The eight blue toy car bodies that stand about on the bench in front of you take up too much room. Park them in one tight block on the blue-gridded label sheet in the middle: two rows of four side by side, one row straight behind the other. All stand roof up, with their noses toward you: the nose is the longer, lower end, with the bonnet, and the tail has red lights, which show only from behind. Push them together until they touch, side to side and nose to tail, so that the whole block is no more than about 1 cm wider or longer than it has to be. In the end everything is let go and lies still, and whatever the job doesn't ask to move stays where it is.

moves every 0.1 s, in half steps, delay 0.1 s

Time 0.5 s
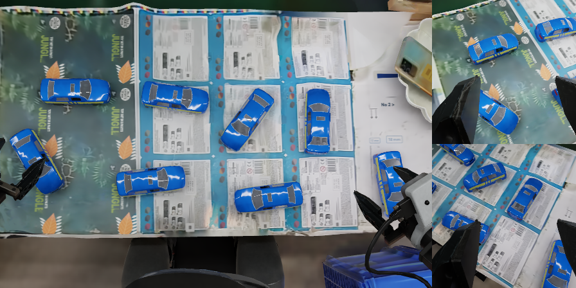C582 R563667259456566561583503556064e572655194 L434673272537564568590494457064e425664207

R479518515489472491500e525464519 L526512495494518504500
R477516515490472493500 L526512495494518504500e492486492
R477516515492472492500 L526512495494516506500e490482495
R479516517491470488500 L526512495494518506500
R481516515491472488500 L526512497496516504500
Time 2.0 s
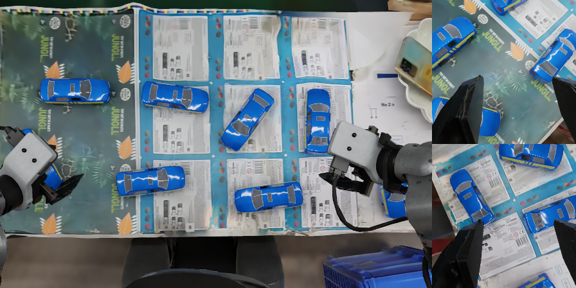C582 R548678269452586514533503594060e580640217 L448683267548577542571494430060e422659208

R485520515495472482500 L524510497498516506500
R487518513495474484500 L522510497498516506500
R487522513497474484500 L522512497496516506500
R485520515499472484500 L522512497496516508500
R485516519501472484500 L522510497498516508500
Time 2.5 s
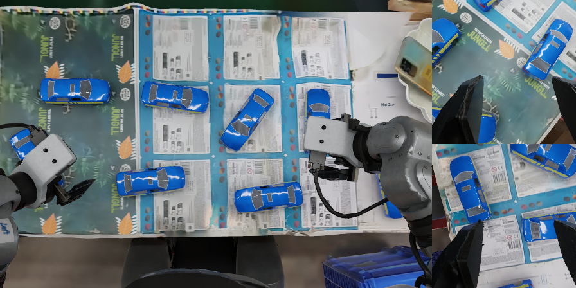C582 R544683272460591501513504599060e578639227 L453686266549580534563495422060e421658210

R485514519501472482500 L522512495498516506500
R485514519501472482500e484492541 L522512497498516506500
R485512521503472484500e484488539 L522512499498514508500e493484516
R487516519503472484500 L522512497498514508500e493482518
R485516519503472484500 L526512493496516506500
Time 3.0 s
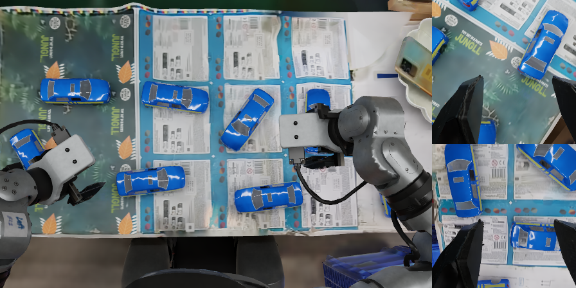C582 R539687275471596493492505600060e575640236 L457689265547584527554497416060e420657214

R483512521505472484500 L524512495496516504500
R483510525507472484500 L522512495498516506500
R481510527509470485500e478486535 L524514495496516506500
R483506527509472485500e478482533 L522512497498514508500
R483510523509472485500 L520514495498514508500
